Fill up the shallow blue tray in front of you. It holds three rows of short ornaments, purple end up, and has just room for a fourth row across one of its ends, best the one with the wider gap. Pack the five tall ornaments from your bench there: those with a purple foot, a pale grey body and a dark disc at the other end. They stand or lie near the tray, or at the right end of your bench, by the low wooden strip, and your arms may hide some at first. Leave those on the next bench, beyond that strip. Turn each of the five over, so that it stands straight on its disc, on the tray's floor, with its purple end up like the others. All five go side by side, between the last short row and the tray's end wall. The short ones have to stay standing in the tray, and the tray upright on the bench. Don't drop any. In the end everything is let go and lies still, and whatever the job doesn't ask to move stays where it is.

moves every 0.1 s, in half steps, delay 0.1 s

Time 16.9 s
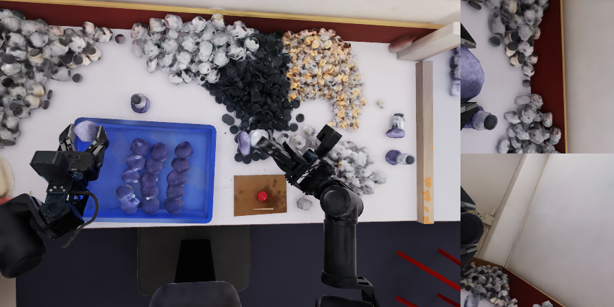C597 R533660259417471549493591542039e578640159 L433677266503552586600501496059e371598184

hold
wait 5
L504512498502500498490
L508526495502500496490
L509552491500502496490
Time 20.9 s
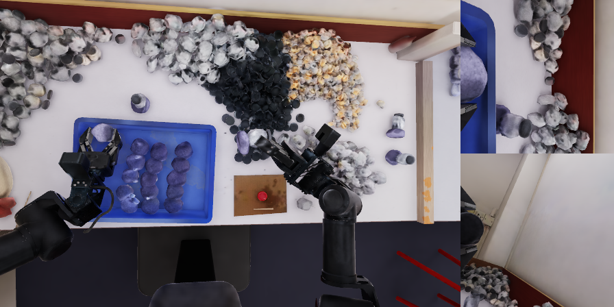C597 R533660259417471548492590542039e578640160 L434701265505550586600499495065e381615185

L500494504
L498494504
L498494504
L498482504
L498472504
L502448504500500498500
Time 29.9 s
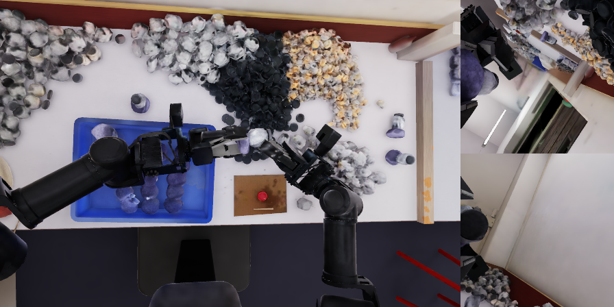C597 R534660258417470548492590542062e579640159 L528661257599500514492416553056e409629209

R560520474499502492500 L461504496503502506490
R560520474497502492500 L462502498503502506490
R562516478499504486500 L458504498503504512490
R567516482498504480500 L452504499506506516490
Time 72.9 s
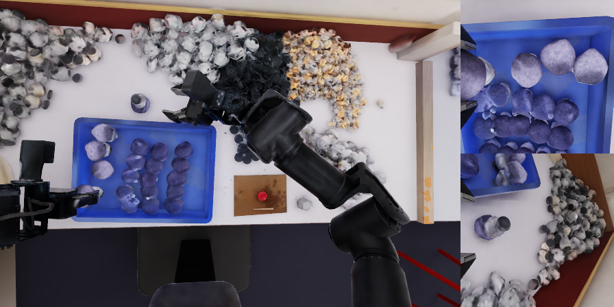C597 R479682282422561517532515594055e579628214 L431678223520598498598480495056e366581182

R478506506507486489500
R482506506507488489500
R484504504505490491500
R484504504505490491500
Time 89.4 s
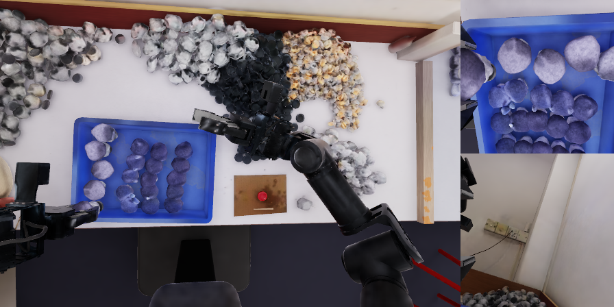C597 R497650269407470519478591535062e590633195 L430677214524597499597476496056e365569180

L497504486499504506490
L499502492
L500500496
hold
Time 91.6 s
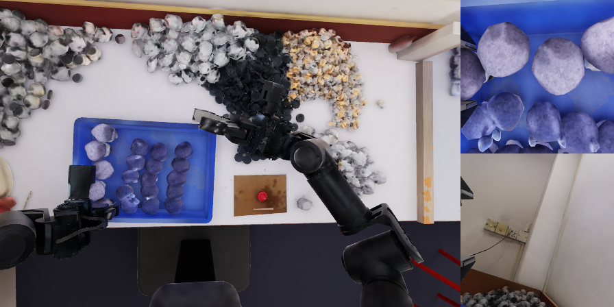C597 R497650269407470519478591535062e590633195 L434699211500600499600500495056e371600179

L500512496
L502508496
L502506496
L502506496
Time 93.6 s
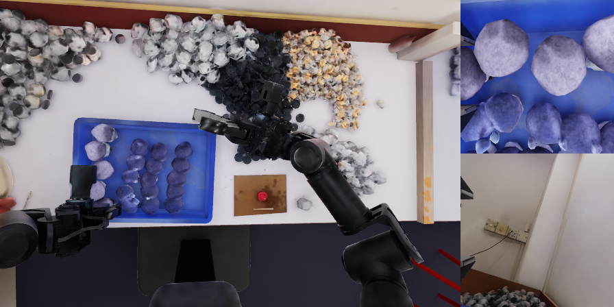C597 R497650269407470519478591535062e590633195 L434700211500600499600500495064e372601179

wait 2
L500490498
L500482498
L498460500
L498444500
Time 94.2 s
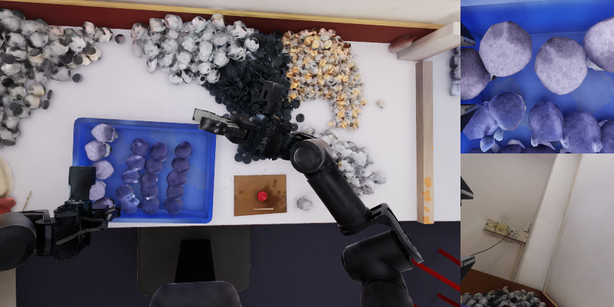C597 R497650269407470519478591535062e590633195 L434699210500600499600500494064e371600179

L490438517
L481438530
L469448549
L463460558
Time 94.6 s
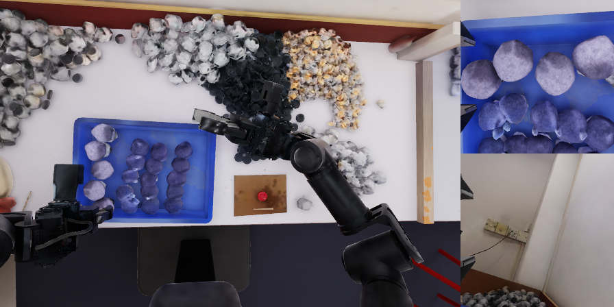C597 R497650269407470519478591535062e590633195 L432686213500600498600499495064e368591180

L463468556
L463470558
L462470560
L462470560
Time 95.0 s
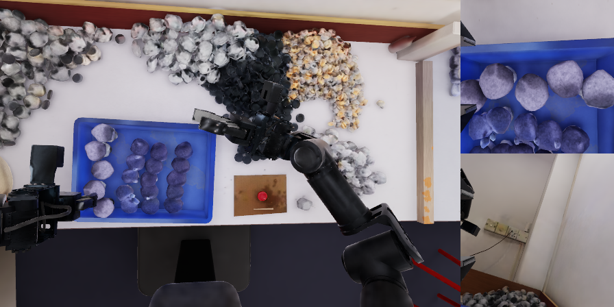C597 R497650269407470519478591535062e590633195 L425680223500600498600500494064e367586182

L478482538
L481484532
L481482530
L481482536
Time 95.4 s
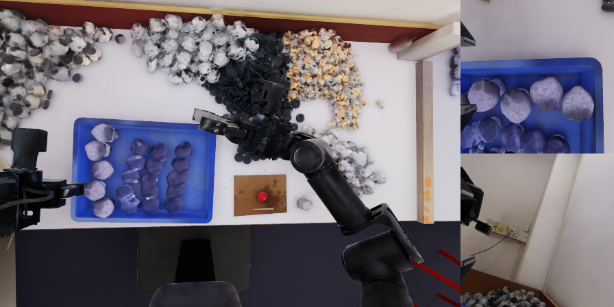C597 R497650269407470519478591535062e590633195 L419676230500600498600500494064e367585184

L487486527
L488488523
L490490519
L494492517
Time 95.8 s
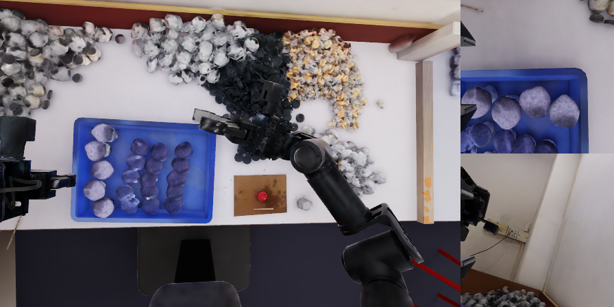C597 R497650269407470519478591535062e590633195 L416674235500600499600500494064e367585185

L493492515
L493492515
L493490515
L495492513
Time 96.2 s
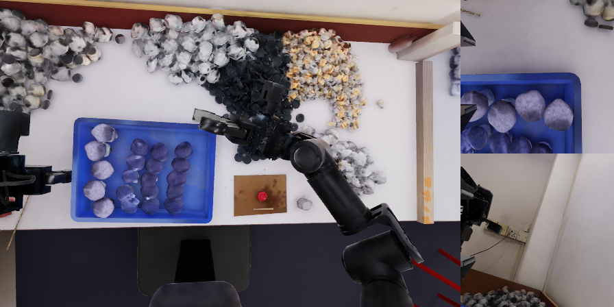C597 R497650269407470519478591535062e590633195 L414673237500600499600500494064e367586185

L499496508
L500498504
L502498504
L502498504
L502498502
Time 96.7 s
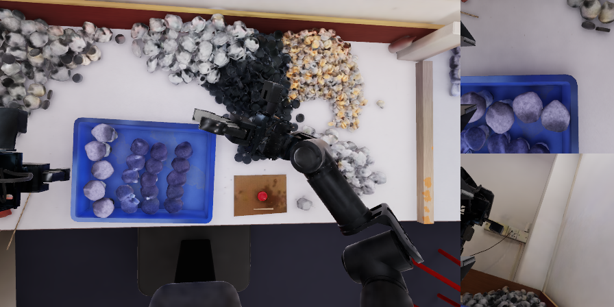C597 R497650269407470519478591535062e590633195 L414672238500600499600500495064e368586186

L500498502
hold
hold
hold
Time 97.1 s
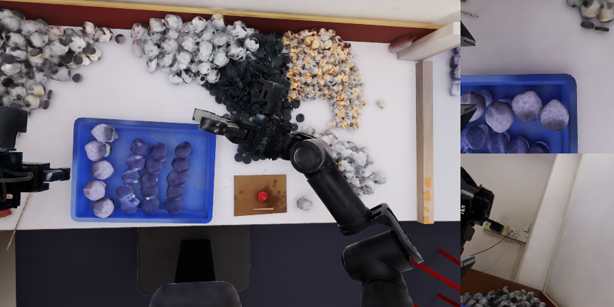C597 R497650269407470519478591535062e590633195 L414672238500600499600500495064e368586186

hold
hold
hold
hold
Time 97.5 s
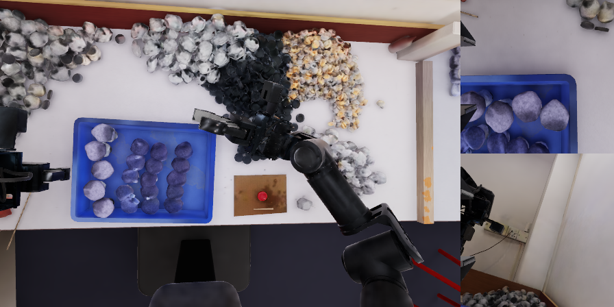C597 R497650269407470519478591535062e590633195 L414672238500600499600500495064e368586186

hold
hold
hold
hold
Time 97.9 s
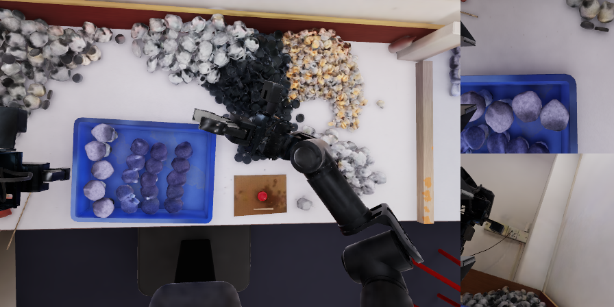C597 R497650269407470519478591535062e590633195 L414672238500600499600500495064e368586186

done
